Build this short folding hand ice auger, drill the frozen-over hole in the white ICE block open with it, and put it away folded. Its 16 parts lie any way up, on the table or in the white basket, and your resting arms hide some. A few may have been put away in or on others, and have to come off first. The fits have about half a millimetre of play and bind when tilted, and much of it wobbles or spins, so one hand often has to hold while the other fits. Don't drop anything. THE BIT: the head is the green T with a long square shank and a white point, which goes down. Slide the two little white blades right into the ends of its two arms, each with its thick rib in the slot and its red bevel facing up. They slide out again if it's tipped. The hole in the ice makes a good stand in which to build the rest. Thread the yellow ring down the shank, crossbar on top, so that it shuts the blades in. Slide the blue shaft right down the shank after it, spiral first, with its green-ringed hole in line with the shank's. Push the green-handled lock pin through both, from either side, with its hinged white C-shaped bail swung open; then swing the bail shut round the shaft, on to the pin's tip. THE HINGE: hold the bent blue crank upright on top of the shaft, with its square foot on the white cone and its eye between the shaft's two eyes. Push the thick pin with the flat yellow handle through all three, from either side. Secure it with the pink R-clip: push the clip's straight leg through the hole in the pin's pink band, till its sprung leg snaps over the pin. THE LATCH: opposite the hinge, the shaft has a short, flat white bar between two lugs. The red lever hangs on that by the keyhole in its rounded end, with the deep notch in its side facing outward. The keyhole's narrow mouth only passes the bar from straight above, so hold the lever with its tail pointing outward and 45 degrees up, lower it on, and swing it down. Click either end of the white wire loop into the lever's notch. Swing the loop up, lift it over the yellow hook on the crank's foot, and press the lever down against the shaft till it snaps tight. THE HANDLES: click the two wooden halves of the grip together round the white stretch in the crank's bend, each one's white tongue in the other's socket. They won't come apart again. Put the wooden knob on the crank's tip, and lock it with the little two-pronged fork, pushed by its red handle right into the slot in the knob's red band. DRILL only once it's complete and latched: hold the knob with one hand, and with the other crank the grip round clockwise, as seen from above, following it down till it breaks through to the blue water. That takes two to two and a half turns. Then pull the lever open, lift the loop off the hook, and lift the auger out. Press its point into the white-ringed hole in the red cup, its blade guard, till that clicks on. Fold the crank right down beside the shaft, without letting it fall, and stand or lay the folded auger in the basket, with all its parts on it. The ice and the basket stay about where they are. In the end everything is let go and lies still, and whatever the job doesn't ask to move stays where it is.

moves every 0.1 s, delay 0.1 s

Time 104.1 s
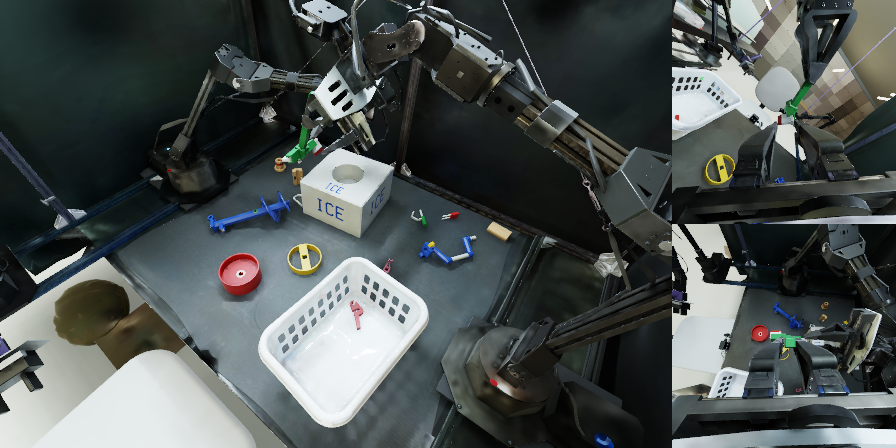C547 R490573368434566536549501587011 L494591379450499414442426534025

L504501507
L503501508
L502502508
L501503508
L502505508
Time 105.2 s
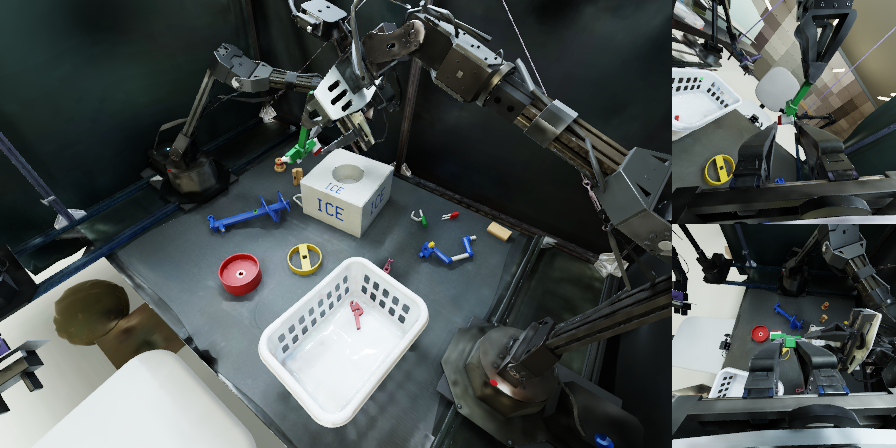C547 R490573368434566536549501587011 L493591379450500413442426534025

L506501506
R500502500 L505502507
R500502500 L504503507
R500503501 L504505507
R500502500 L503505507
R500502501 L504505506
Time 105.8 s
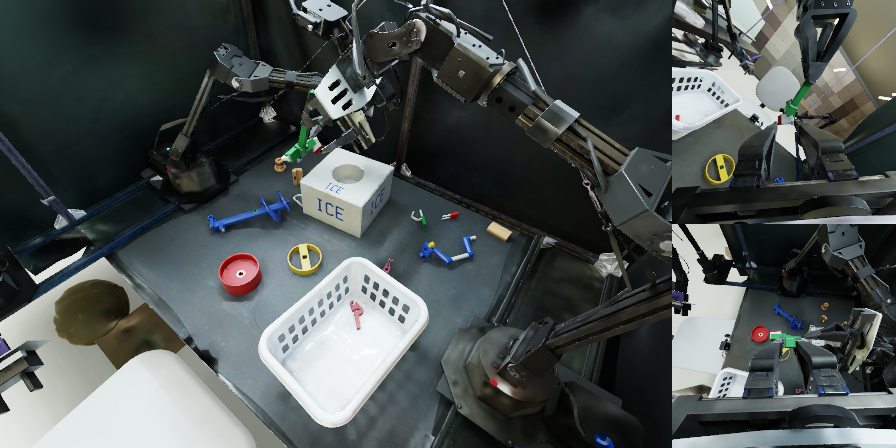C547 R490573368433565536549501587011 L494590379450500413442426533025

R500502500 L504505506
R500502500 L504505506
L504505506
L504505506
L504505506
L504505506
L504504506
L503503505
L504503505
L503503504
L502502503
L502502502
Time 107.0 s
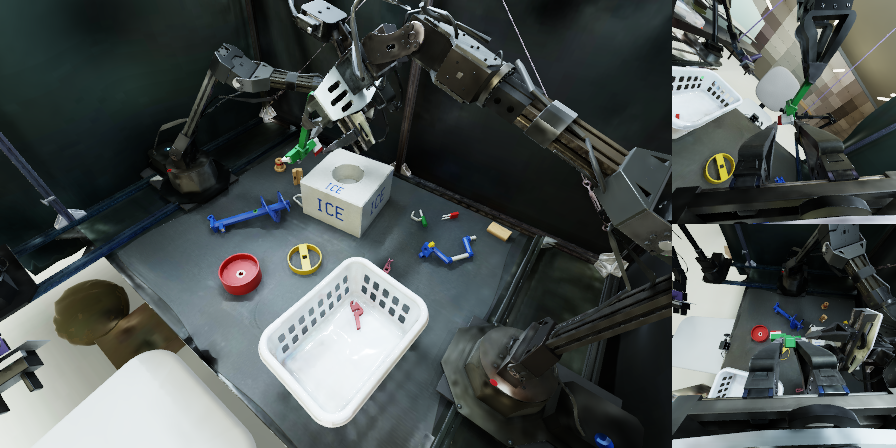C547 R490573368434566536549501587011 L494591380450500413442426534025

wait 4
L500500499
L500500498
L499500496
L497500494
L497500492
L495499490
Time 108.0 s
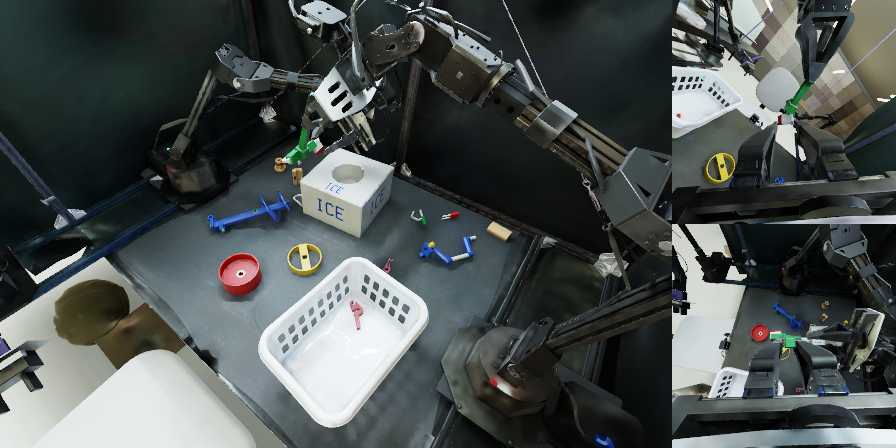C547 R490574368434566536549501587011 L494592380451499413443425533025

R499498501 L494498489
R499498501 L493498488
R500497501 L491497487
R500497502 L491497485
R500497502 L491497486
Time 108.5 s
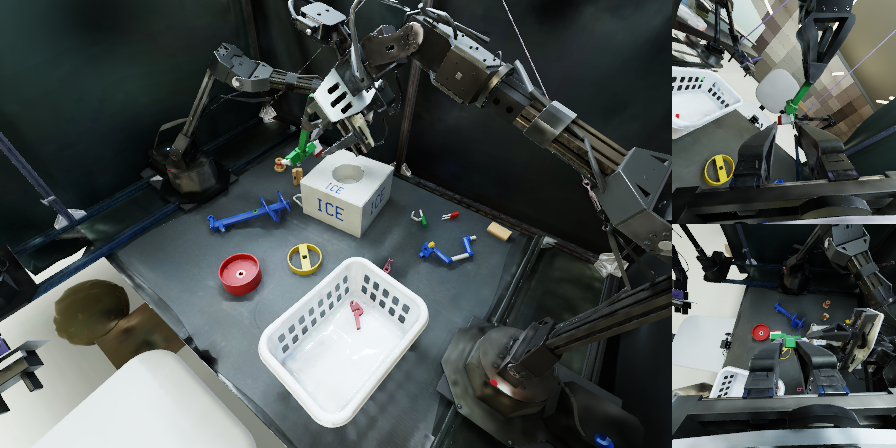C547 R489574368434566535549502587011 L494592379451498413443425534025

R500497502 L493497488
R500497502 L494497490
R500498501 L494497491
L494497491
L495498491
L496498492
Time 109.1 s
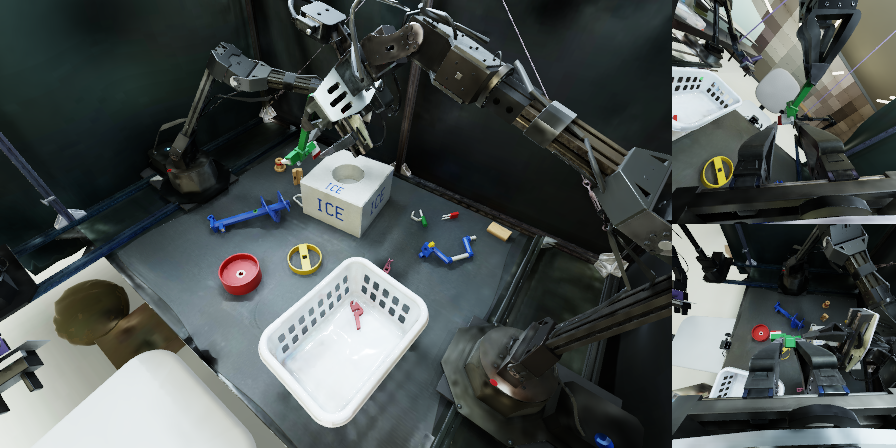C547 R489574368434566535549502587011 L493592378451498413443425534025

L497498494
R501499502 L500500500
R501499502 L500500500
R501499502
R501499502
R502499501 L499498501
R502499501 L498497503
R502499501 L498497503500500500514
R502499501 L499497503500500500505
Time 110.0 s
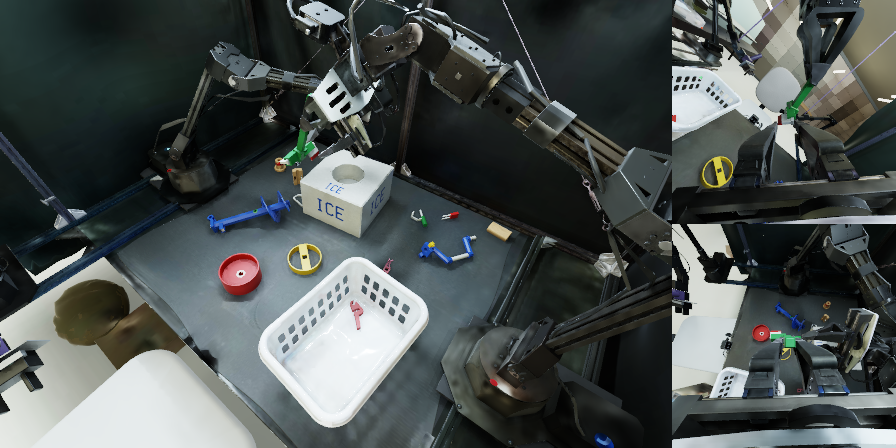C547 R489574368434566535548502587011 L492592377451499413442425533025

R502499501 L499497502
R502501501 L499497503
R502500501 L499497503
R502500501 L499497503
L499497502
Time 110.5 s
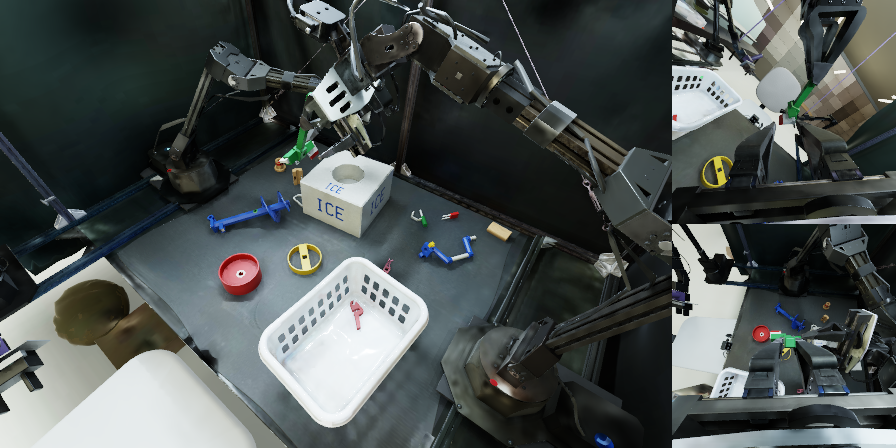C547 R489573368433566536549502587011 L492592377451500413442425533030

L499497501
L499498501
L499498500
L499498500
R500502500 L500499501
R500502500 L501499503
R500502500 L501499503
L501499502
hold
R499501499
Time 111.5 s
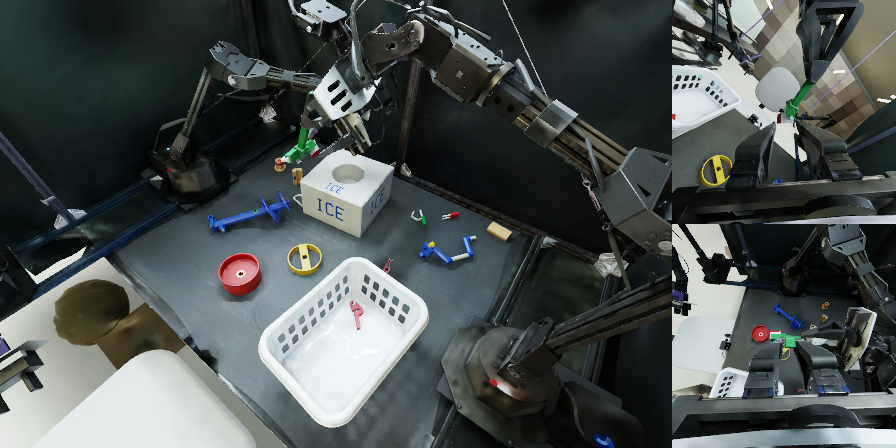C547 R490573368434566536549501587011 L492591378451500413443425533030

hold
R499501498
R499501498
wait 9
R498500498
hold
hold
L501501500500500500470
L501501500500500500470
L500500500500500500472
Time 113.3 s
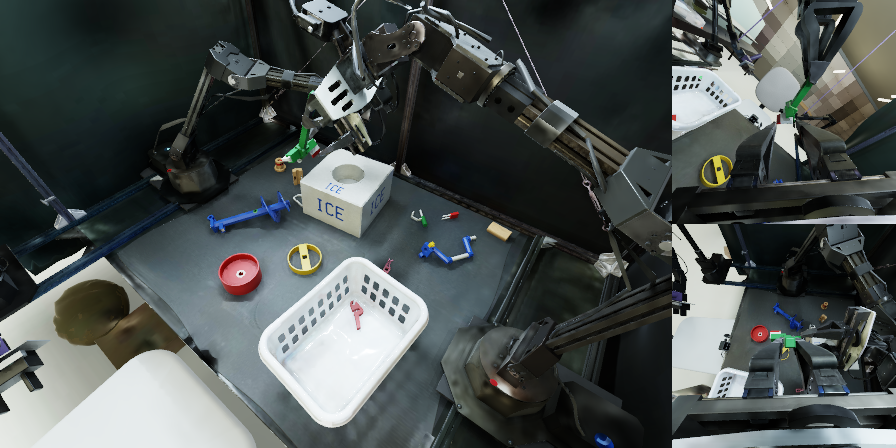C547 R490573369434566537549501587011 L492591378451500413442425533029

L501500500500500500472
L501500500500500500472
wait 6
L500501499
L499502499
L498501497
L498502496
L496502494
L495501493
L496500494
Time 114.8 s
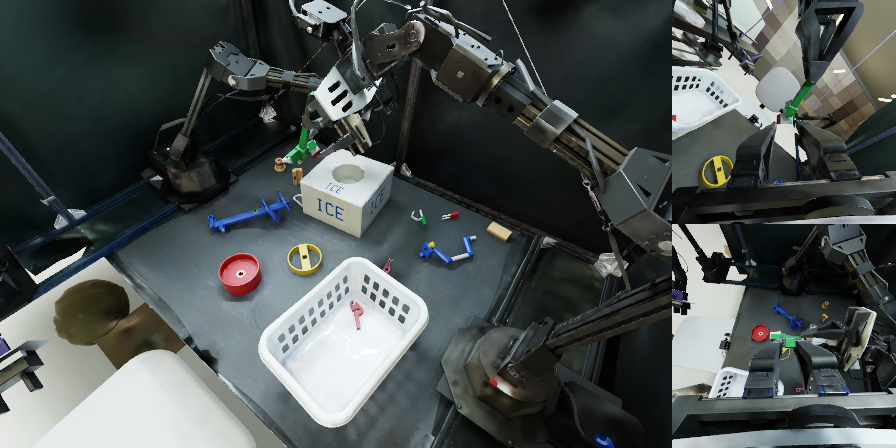C547 R490573368434566536549502587011 L492591378451499413442425533028

L496499495
L500500500
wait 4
L499501500
L498501502
L498502502500500500514
L498502502500500500505
L498501501
L498501501
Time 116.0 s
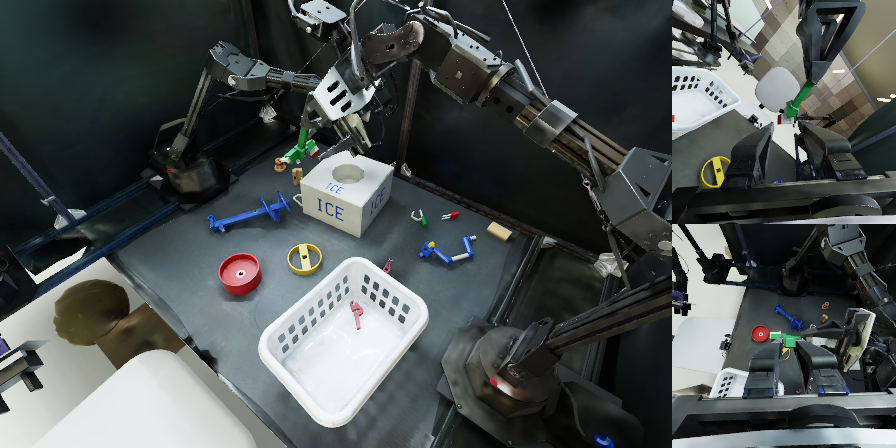C547 R489573368434566536549502587011 L492592377450499413443425534035

L498501501
L498500501
L498500501
hold
hold
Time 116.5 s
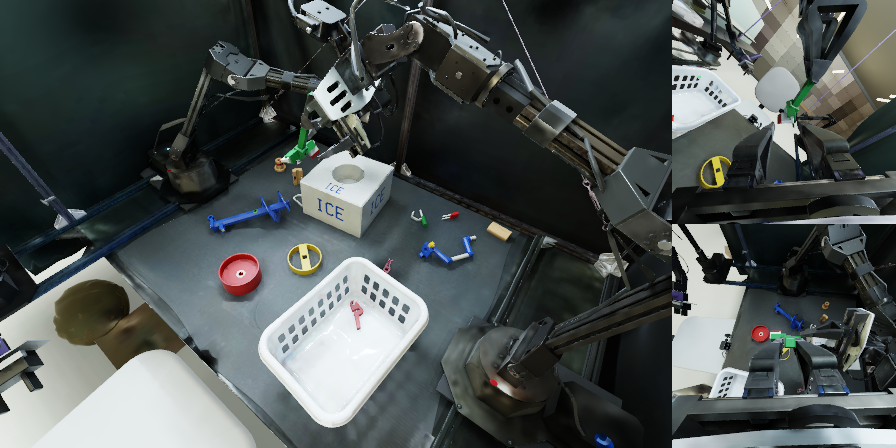C547 R489573368434566536549502587011 L491592377450499413443425534033

hold
hold
L501499502
L502500503
L502500502
L502500502
L502500502
L502500502
L502500502
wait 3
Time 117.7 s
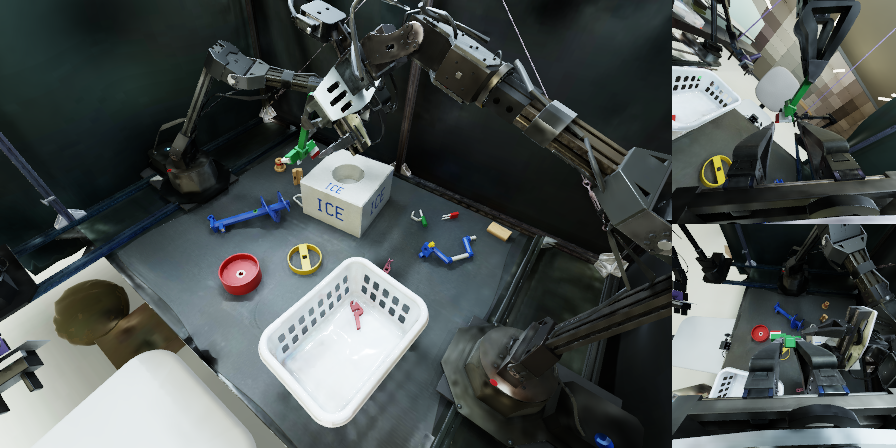C547 R489574368434566536549502587011 L492591378450500413442426534033

hold
L500502499
L500502499
L500502499
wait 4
L500501500500500501467
L500501500500500501467
L499500500500500500476
L499500500500500500476
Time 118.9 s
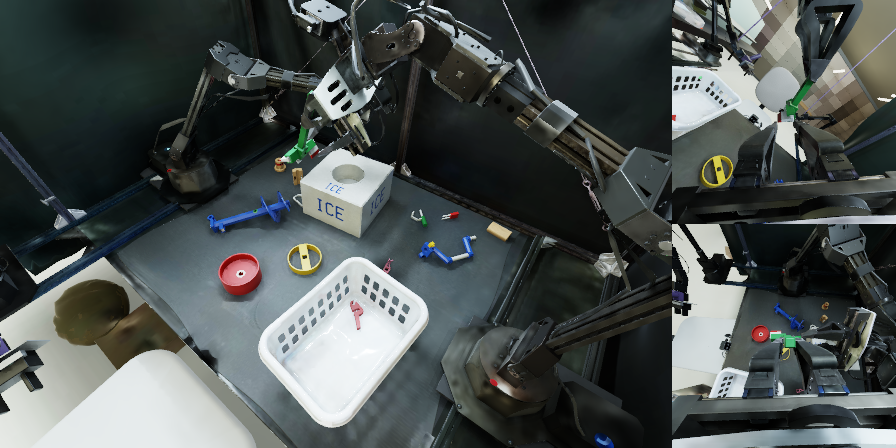C547 R489573368434566536549501587011 L492591378451499413442426534025

L499500500500500500476
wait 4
L500500499
L500499498
L499499497
L499500496
L498499495
L497499494
L497498494
L497497494
